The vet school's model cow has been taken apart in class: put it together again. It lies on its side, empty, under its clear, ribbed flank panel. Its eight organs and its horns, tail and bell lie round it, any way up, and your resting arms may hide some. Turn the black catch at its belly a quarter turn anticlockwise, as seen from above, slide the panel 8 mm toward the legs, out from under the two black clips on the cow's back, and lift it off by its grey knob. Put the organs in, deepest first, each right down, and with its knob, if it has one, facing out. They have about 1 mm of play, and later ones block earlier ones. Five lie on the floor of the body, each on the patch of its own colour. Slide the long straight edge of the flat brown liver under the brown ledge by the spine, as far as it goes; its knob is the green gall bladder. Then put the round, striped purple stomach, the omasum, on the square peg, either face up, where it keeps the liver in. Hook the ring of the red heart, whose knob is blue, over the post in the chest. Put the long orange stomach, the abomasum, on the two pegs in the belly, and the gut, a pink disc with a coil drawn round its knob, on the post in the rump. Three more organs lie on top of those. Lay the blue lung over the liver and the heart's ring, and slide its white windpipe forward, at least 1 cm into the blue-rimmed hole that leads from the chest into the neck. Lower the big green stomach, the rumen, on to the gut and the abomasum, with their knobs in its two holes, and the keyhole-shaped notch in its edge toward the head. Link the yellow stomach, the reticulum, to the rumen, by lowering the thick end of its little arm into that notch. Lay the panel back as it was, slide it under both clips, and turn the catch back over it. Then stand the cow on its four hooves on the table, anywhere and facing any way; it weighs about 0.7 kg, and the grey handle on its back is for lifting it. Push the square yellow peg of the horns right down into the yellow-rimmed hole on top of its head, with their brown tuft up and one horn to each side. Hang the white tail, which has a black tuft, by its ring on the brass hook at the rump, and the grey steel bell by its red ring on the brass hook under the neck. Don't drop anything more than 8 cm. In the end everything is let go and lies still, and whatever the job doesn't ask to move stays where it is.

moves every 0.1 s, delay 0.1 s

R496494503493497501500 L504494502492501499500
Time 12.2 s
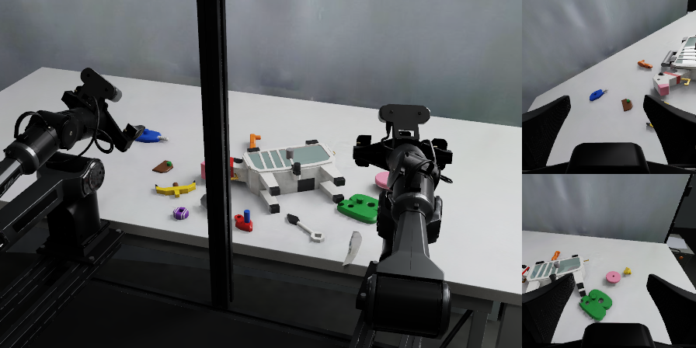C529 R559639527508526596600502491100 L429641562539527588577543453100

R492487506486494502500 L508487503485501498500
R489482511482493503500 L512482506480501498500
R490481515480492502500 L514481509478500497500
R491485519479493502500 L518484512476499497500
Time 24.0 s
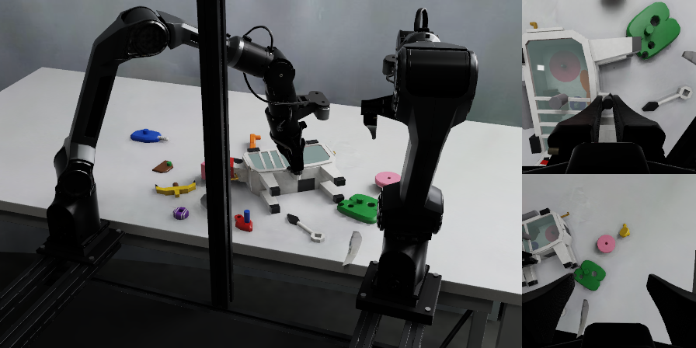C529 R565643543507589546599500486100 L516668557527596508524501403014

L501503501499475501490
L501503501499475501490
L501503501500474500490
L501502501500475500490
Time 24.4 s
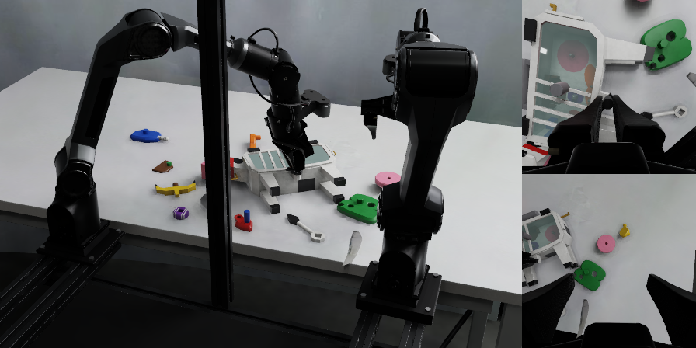C529 R565643543507589546599500486100 L516668557524596514548501412014

L501502501500475500490
L501502501499475501490
L501502501499474500490
L501502501500475501490
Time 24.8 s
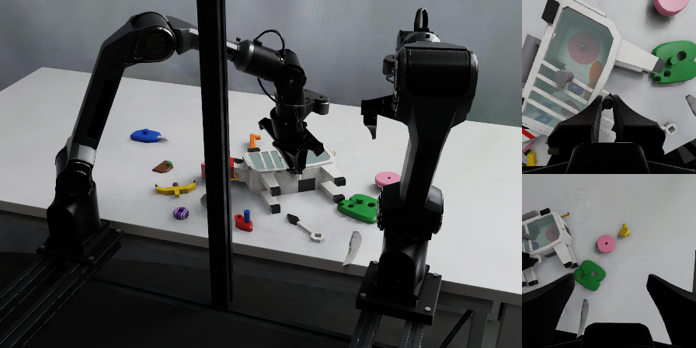C529 R565643543507589546599500486100 L516668557520596520569501428014

L500501501500475501490
L500501501500475501490
L500501502500482500490
L500501501500490500490
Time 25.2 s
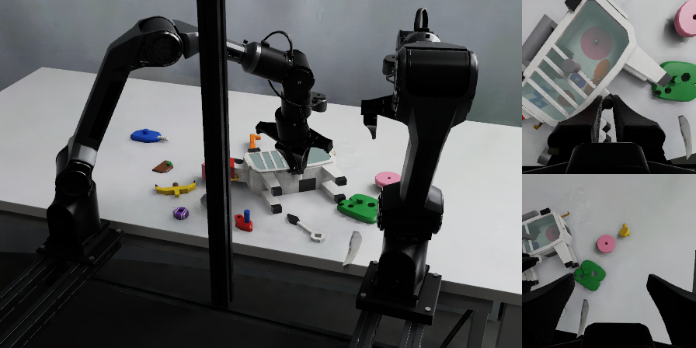C529 R565643543507589546599500486100 L517668558514596524585501448014

L500501501500495500490
L500502501500497501490
L501501501500497500490
L501501501
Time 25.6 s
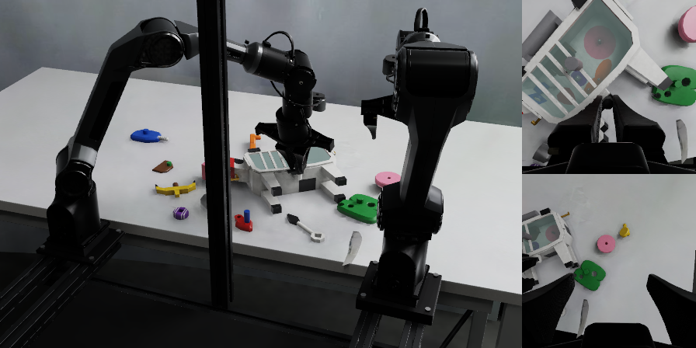C529 R565643543507589546599500486100 L517668558513596525588500452014

hold
hold
hold
hold
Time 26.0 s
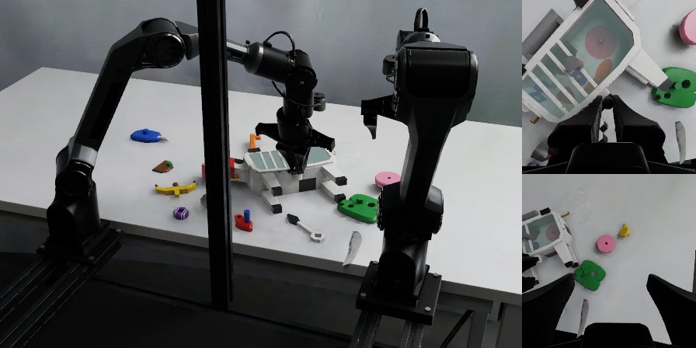C529 R565643543507589546599500486100 L517668558513596525588501453014

hold
L499501501500500500515
L499501501500500500515
L499501500500500501511
L500497500
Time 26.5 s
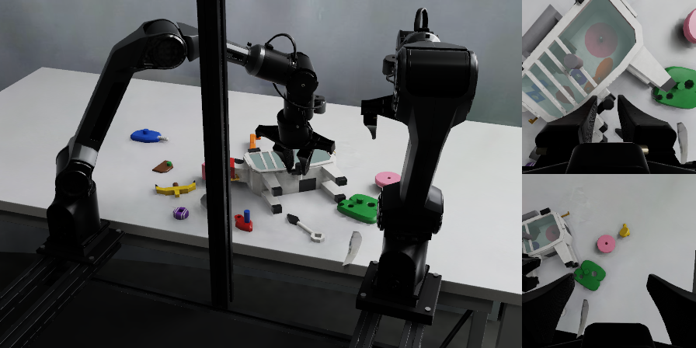C529 R565643543507589546599500486100 L517670557511596525589501454028

L500496500
L501496501
L502484502501503499500
L503472504500506499500
L506468509500512498520
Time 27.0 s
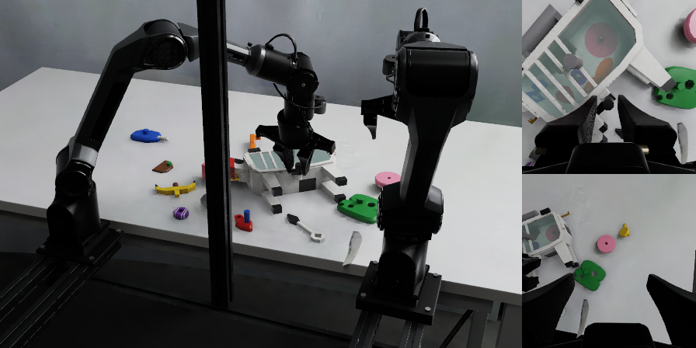C529 R565643543507589546599500486100 L517669558512596525588501453028

L507470512500518497520
L507476515501522498509
L507480515501523498500
L505484515501524499500
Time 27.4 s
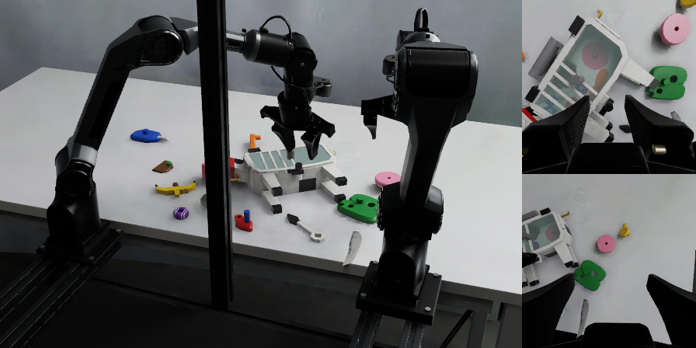C529 R565643543507589546599500486100 L519661561518596521578500438047

L502487515501524500500
L499493514501523501500
L497496513501523502500
L496500511500522502500
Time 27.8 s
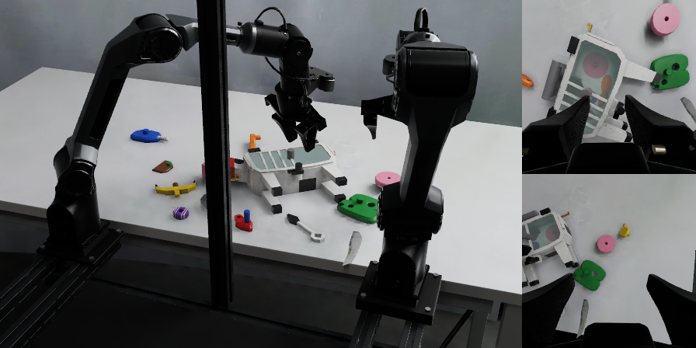C529 R565643543507589546599500486100 L518659566520597516560501420047

L495503509500520502500
L495504506499516502500
L497503503500511501500
L497503502500509501500
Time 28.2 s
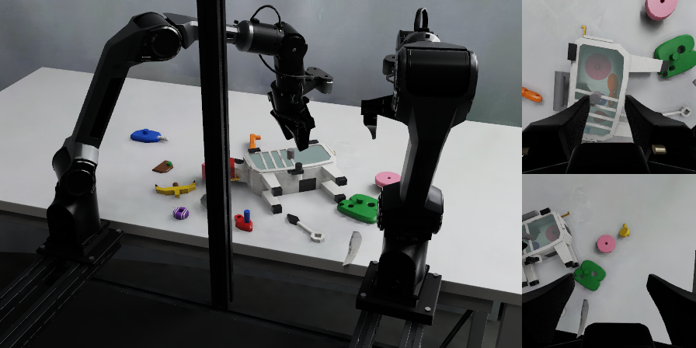C529 R565643543507589546599500486100 L516661569520597511543501410047

L496504502499509502500
L496505503499509502500
L495506503499510502500
L495507503499509502500
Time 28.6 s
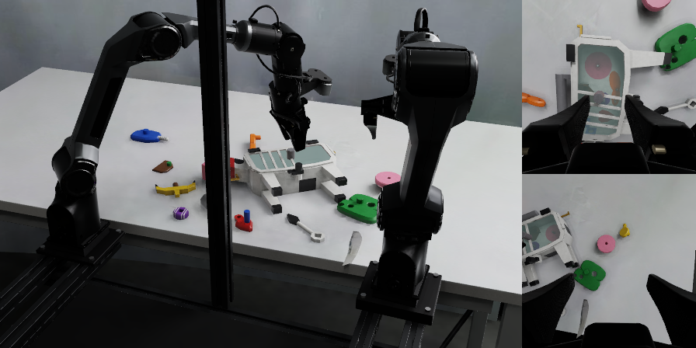C529 R565643543507589546599500486100 L515661570519598508535501406047

L496506501499507502500
L499504500499504501500
L500503499
L500503499
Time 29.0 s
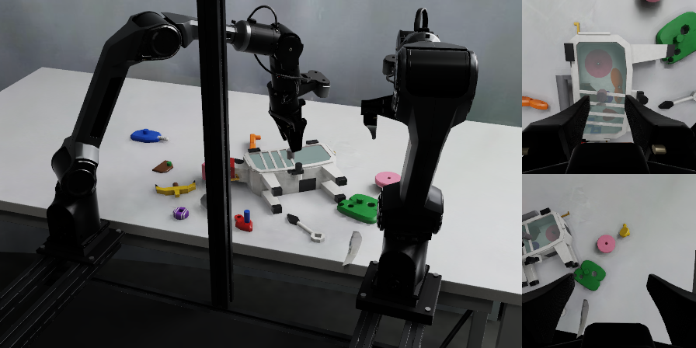C529 R565643543507589546599500486100 L514662571518598507529501404047

L500503500
L500503500
L500502500
hold
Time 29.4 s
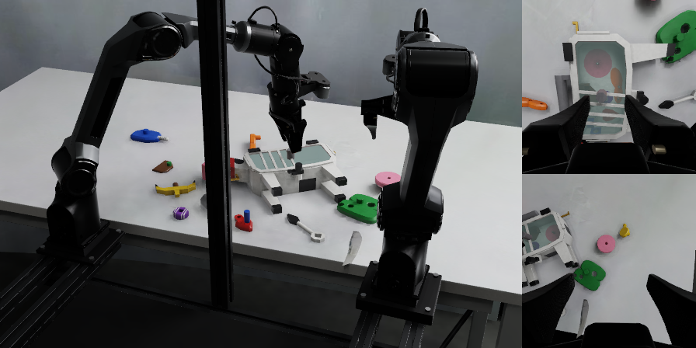C529 R565643543507589546599500486100 L514663571518598506528501404047

hold
hold
L500506500
L500510501
L501512501501499500500
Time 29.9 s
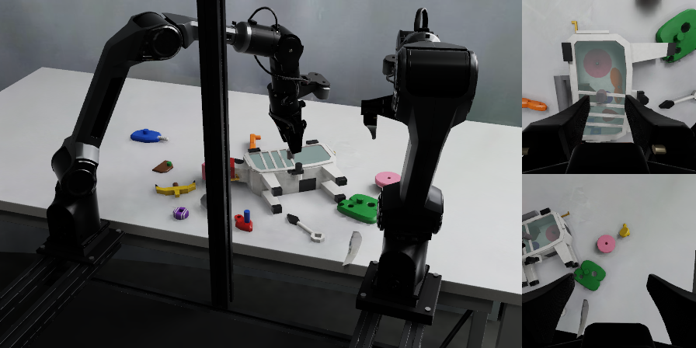C529 R565643543507589546599500486100 L514663571518598506528501404047

L501510501
L501508501
L500508501
L500508501
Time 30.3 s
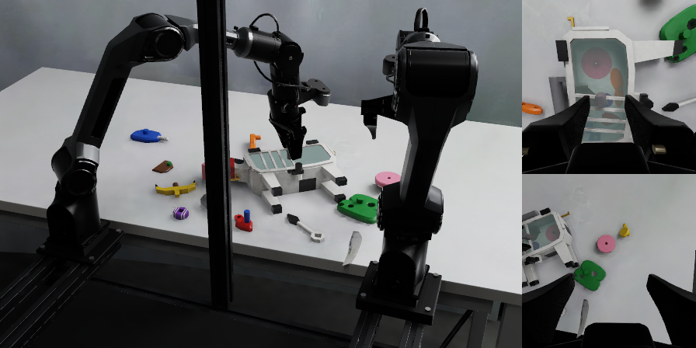C529 R565643543507589546599500486100 L514667571518598506528500404047

L500509501
L500507501
L500504501
L500502501
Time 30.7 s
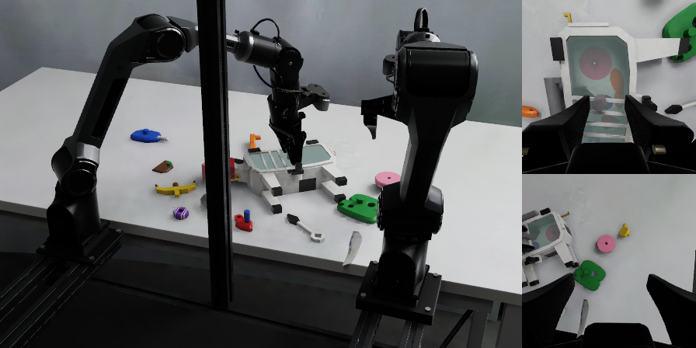C529 R565643543507589546599500486100 L514669571518598505528500404047

hold
hold
hold
hold
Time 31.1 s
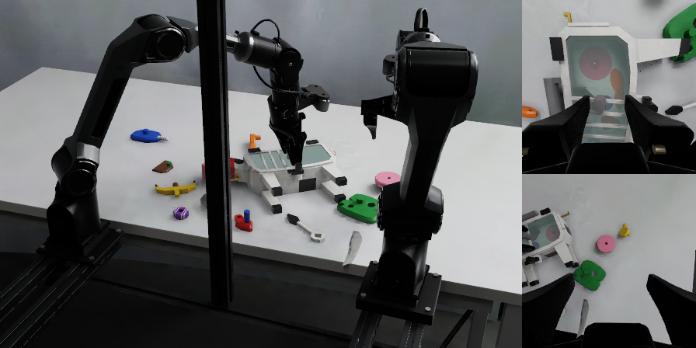C529 R565643543507589546599500486100 L514670571518598506528500404047

hold
hold
hold
hold
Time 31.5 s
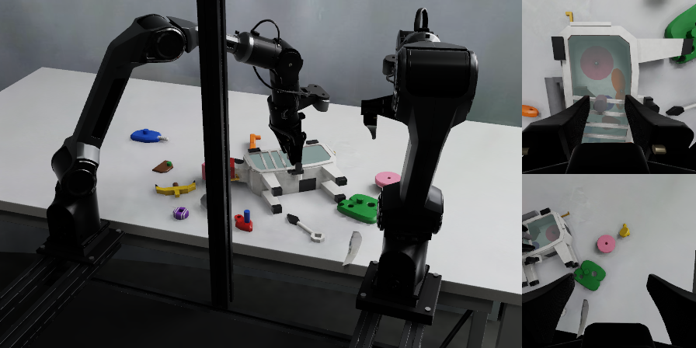C529 R565643543507589546599500486100 L514670571518598506529501404047

L499500502
L499500503
L499500502
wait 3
L500499501499501500460
L500499500500501500460
L500499500500500500468
L501499500500500500485
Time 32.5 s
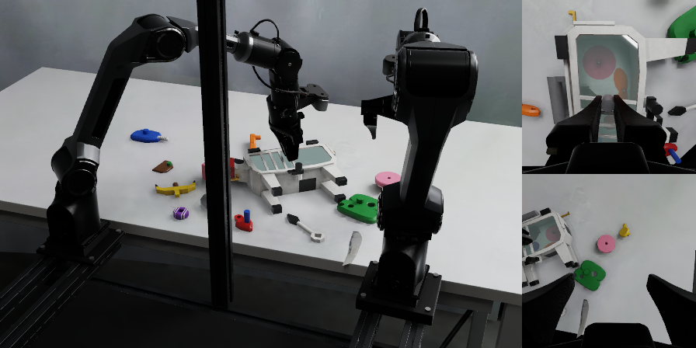C529 R565643543507589546599500486100 L513670572518598506529501404016

L501499499499500500485
L501499499499500500485
hold
hold
hold
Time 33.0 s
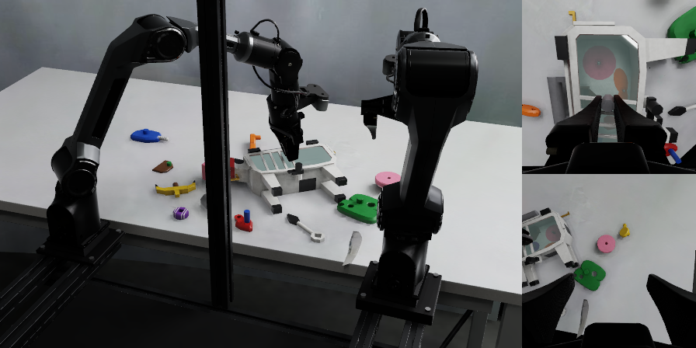C529 R565643543507589546599500486100 L514670572518598506529501404016

hold
L501499498
L501500495
L501500496
L501500497
L500500497
L500500497
L501500497
L501500497
L500500497
L500500497
L500500497
L500500498
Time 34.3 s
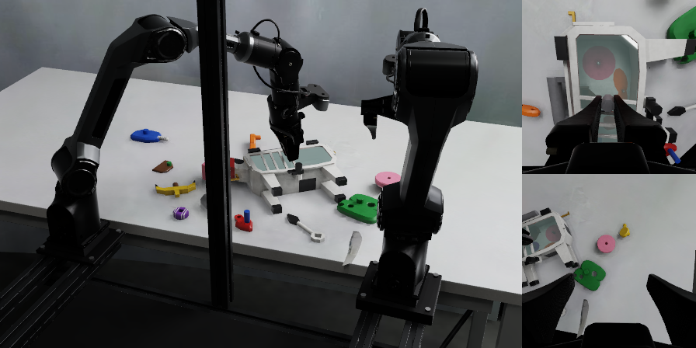C529 R565643543507589546599500486100 L514670572517598506529501404016

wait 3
L499498500
L499497502
L499497502
L499497502
L500497502
L500497502
L500497503
L500497502
L500497502
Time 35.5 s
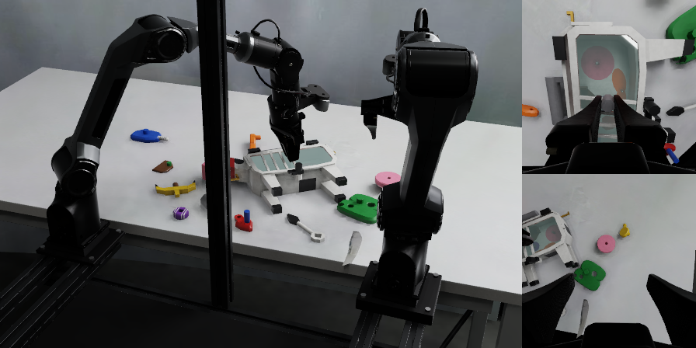C529 R565643543507589546599500486100 L514670571517598506529501404016

L500497502
L500498503
L500498503
L501498503
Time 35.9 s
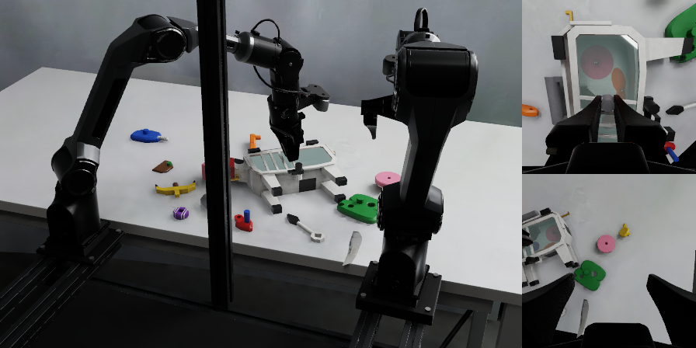C529 R565643543507589546599500486100 L514670571517598506529500404016

L501498502
L501498501
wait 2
L500499501
L500498502
L500496502
L499494502
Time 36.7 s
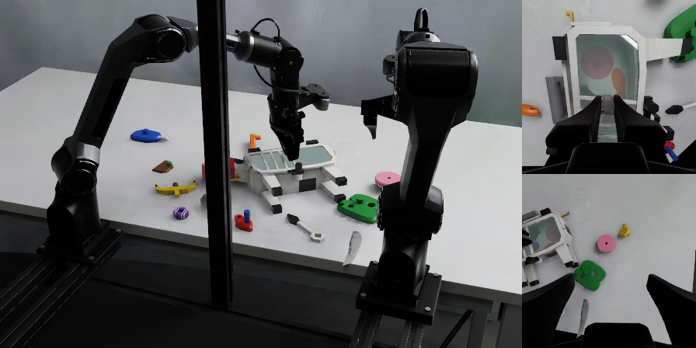C529 R565643543507589546599500486100 L514669571517598506529500404016

L499491502
L499490502
L498485502
L498481502501500500490
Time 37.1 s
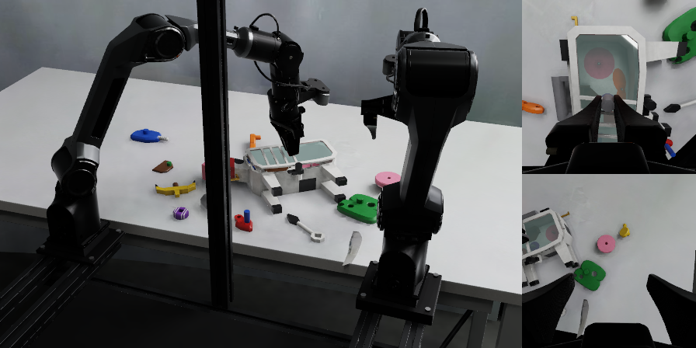C529 R565643543507589546599500486100 L514666572518598506529501404016

L498485502
L499492501
L499499501
hold
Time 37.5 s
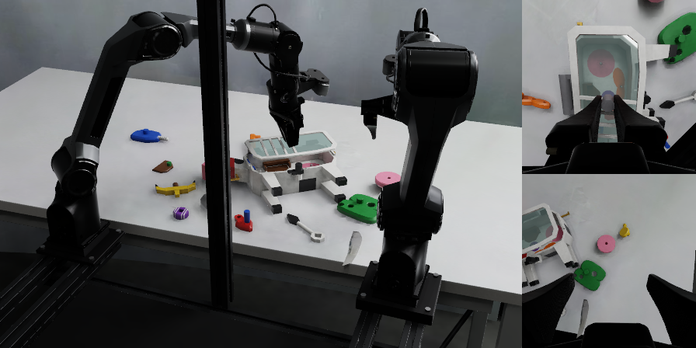C529 R565643543507589546599500486100 L513662572518598506529501404016

hold
L495500514501495500490
L490499527501491498490
L486498537501487497490
L484498542502485497490
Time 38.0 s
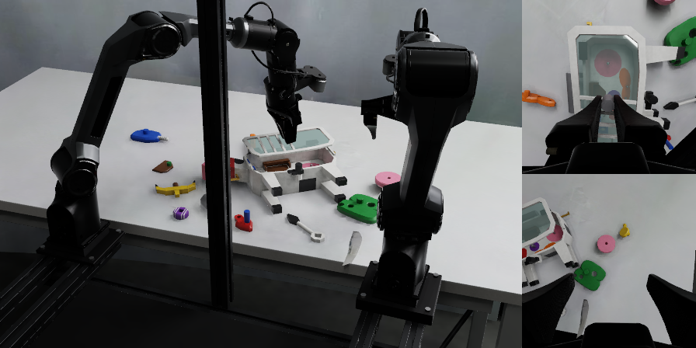C529 R565643543507589546599500486100 L511661577518598508534501406016

L486498540502486496490
L485499539503486496490
L484500539503486496490
L484500538503486497490
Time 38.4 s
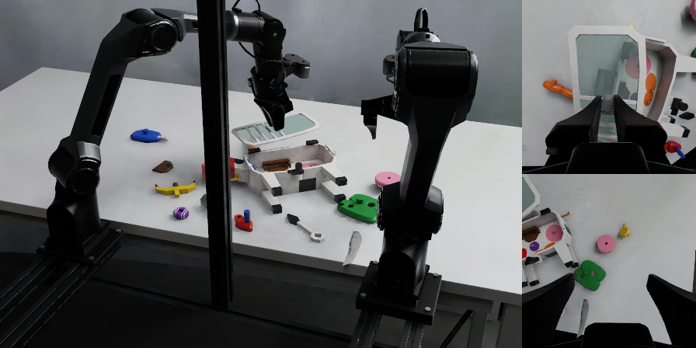C529 R565643543507589546599500486100 L505660589520597512548501412016

L480502538502486497490
L477506537502486498490
L476509534501487499490
L474514531500487500490
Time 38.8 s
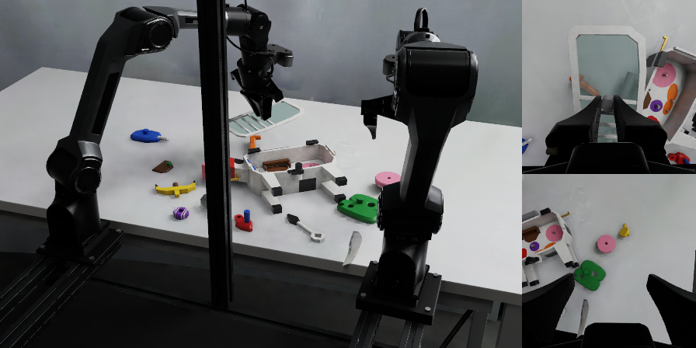C529 R565643543507589546599500486100 L498659601520596517561501421016

L471518528499487501490
L471519526499487501490
L468521523498487502490
L465524521497487503490
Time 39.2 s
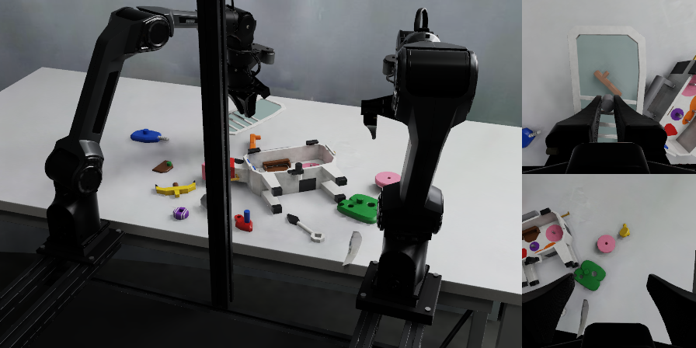C529 R565643543507589546599500486100 L489662610517597519572501431016

L465524519497487503490
L464525517497487503490
L464526516497487503490
L466525514498488502490
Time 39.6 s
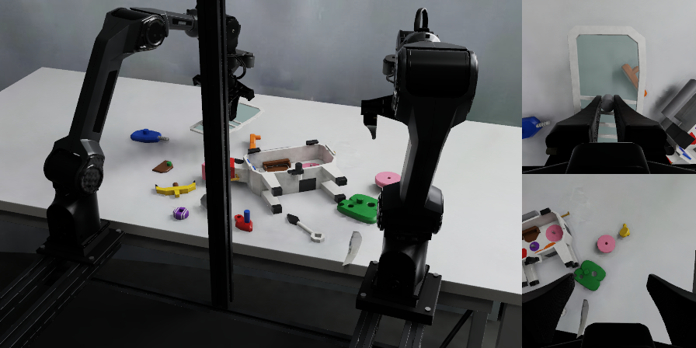C529 R565643543507589546599500486100 L477667616512598518581500442016

L476520509498492502490
L484522506499495501490
L489525504499496501490
L492526503499497501490
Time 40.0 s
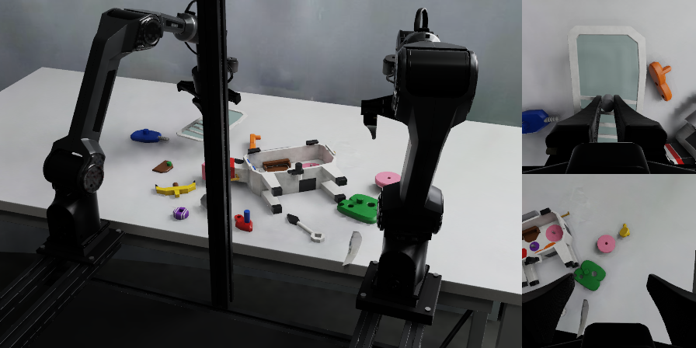C529 R565643543507589546599500486100 L469672620510598518586500449016

L493525502499497501490
L493521502499497501490
L494518501
L496517500
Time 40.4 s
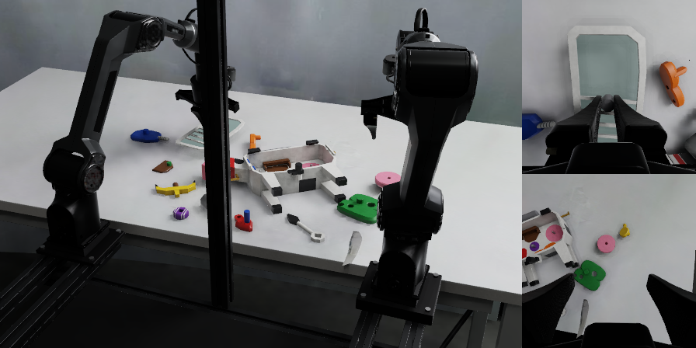C529 R565643543507589546599500486100 L468677620509598517587500451016

L497517500
L498518500
L498518499
L497515499
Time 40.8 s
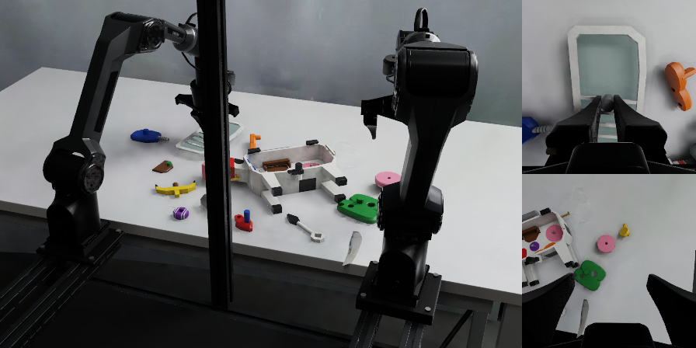C529 R565643543507589546599500486100 L468680621509598517588500452016

L497512499
L497510499
L497509499
L497509499
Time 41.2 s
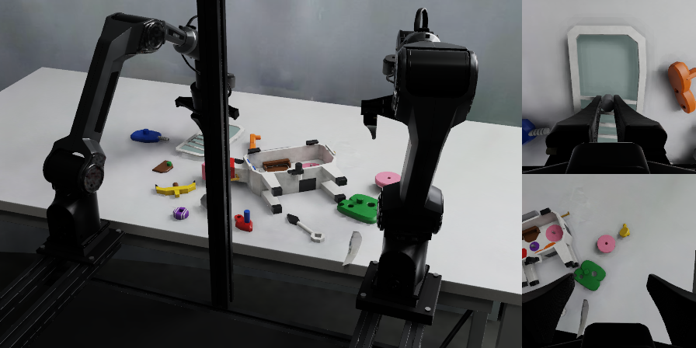C529 R565643543507589546599500486100 L468682621509598517588500452016

L498507499
L499504499
hold
hold
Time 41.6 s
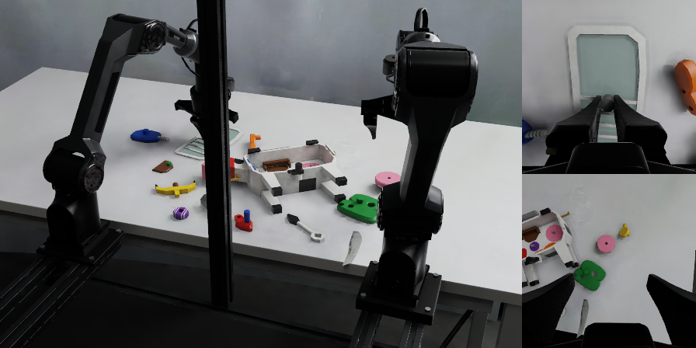C529 R565643543507589546599500486100 L467683620508598517588501452016

hold
hold
L500500500500500500514
L500500500500500500512
L500500500500500500509
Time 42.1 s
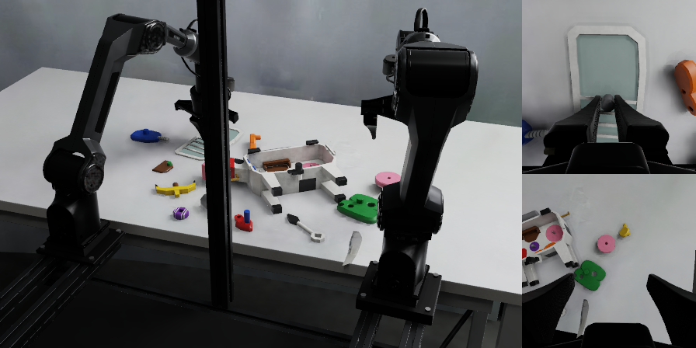C529 R565643543507589546599500486100 L467683620508598517588501452023

hold
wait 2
L498487496
L496473493
L488470482499500501500
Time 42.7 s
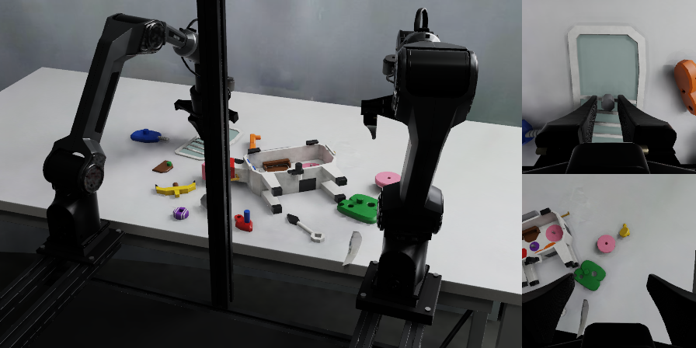C529 R565643543507589546599500486100 L467682620509598517588501452027

L482473471498500502500
L478480464496500503500
L477484462496500503500
L477486462497500502500
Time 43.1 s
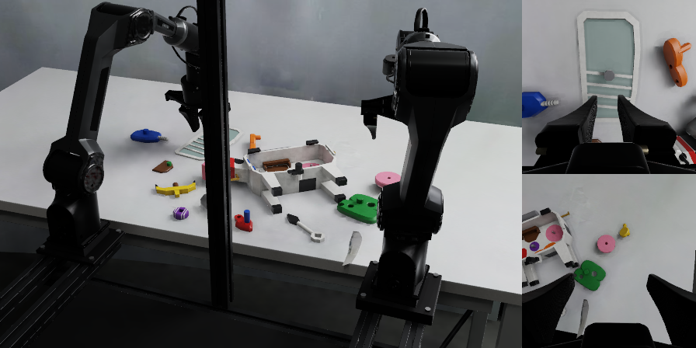C529 R565643543507589546599500486100 L462674612507598516588501452027

L476487462497500502500
L484491475
L484493475
L482494472498500501500
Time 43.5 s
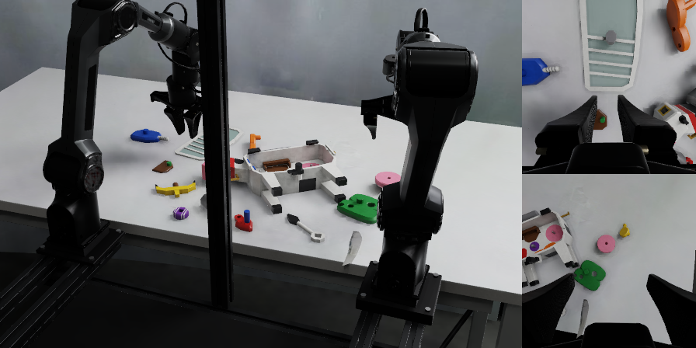C529 R565643543507589546599500486100 L455670601505599513588501452027

L481494470
L485495476
L488499482499500500500
L490502486
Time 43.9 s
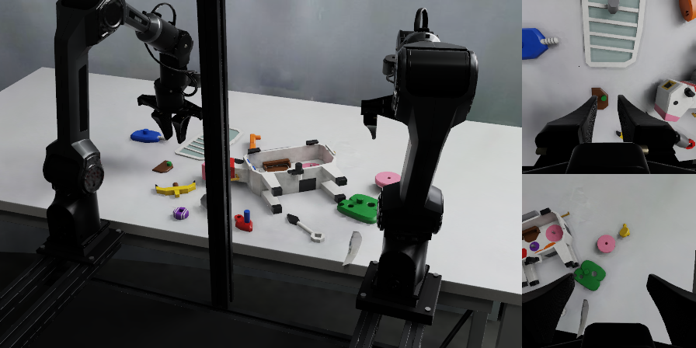C529 R565643543507589546599500486100 L449669591504599511588501453027

L492503489
L493503491
L495502493500500500500
L495502494
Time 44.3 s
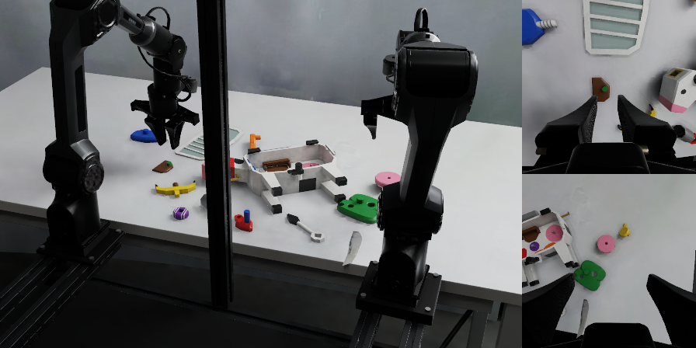C529 R565643543507589546599500486100 L447671587504599510588501453027

L495501494
L495501494
L496501495500500500500
L497500497
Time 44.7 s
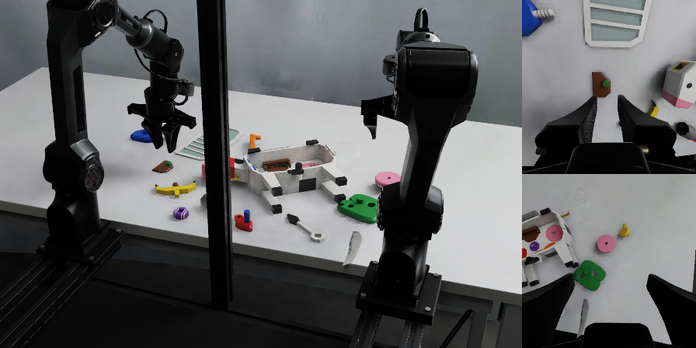C529 R565643543507589546599500486100 L445672585503600509588501453027

hold
hold
hold
hold
hold
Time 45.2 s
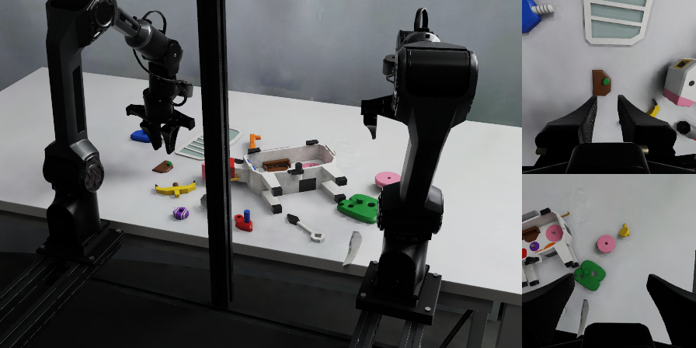C529 R565643543507589546599500486100 L445672585503600509589501454027

hold
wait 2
L502509504
L503516507501500501500
L503517508
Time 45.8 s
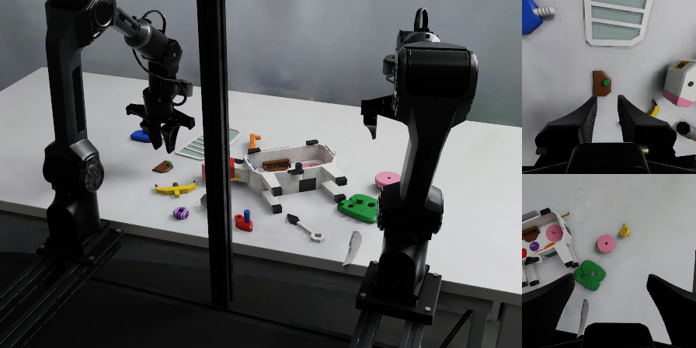C529 R565643543507589546599500486100 L445672586504599510589501454027

L502518506
L502517504
L502516503
L502515502
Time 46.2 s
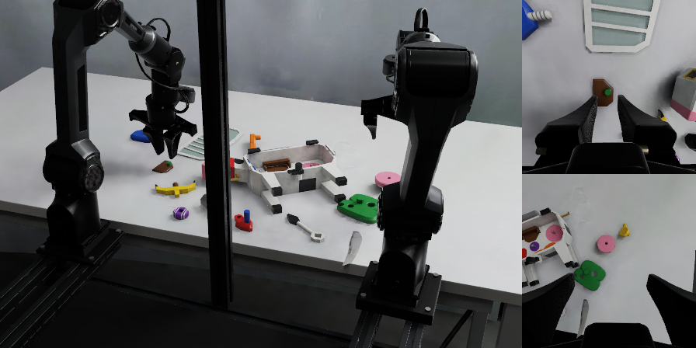C529 R565643543507589546599500486100 L445677588503599511588502453027

L501511501
L501511500
L500511500
L500513500
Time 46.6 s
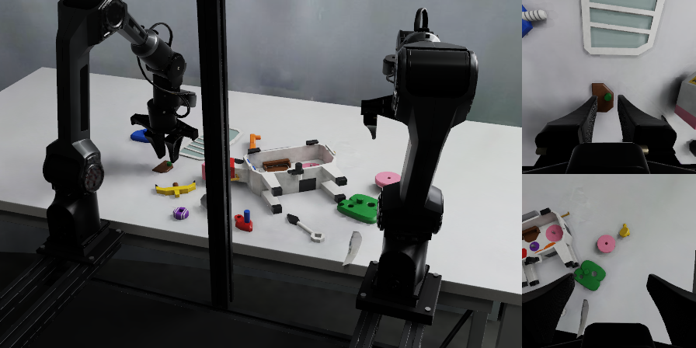C529 R565643543507589546599500486100 L446680589503599511588503453027

L500512499
L500509499
L500506499
L500505499
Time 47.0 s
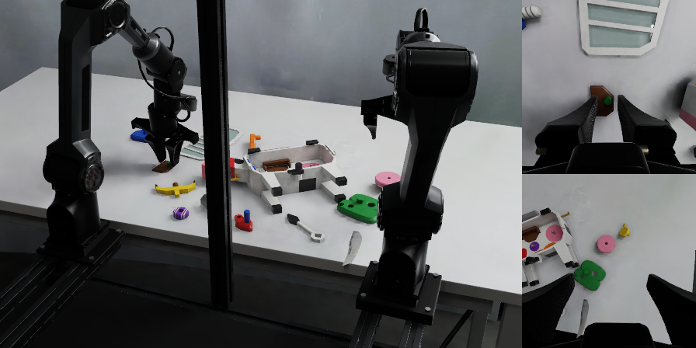C529 R565643543507589546599500486100 L446682589503599511588503453027

L500504499
L500504499
L500503499
hold
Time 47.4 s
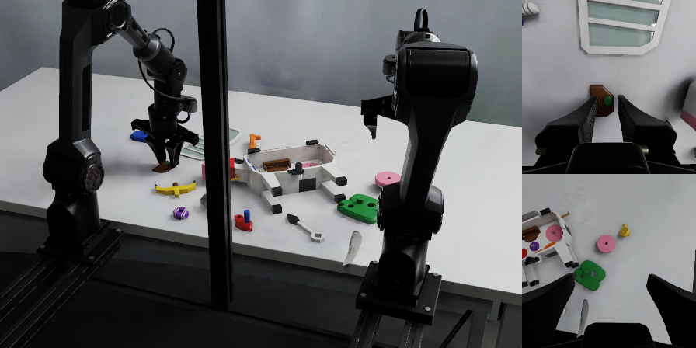C529 R565643543507589546599500486100 L446683589503599511589503454027

hold
hold
hold
L500500500500500501472
L500500500500500501472
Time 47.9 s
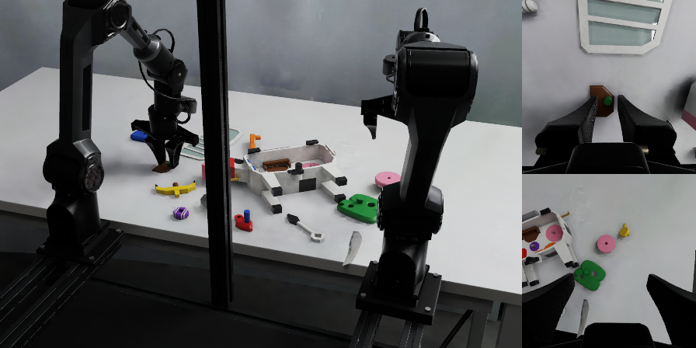C529 R565643543507589546599500486100 L445683588502599510589503454020

L500500500500500500488
L500499500500500500492
L500500500500500500492
L501500500500500500492
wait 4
L507488497500503500492
L513476494500507500492
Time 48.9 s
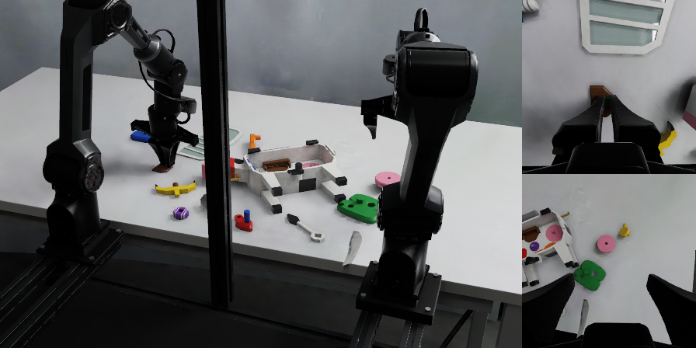C529 R565643543507589546599500486100 L445683589502599510589503454009

L526469486500514500492
L535466480500520500492
L538469477499522500492
L536471477499521499492
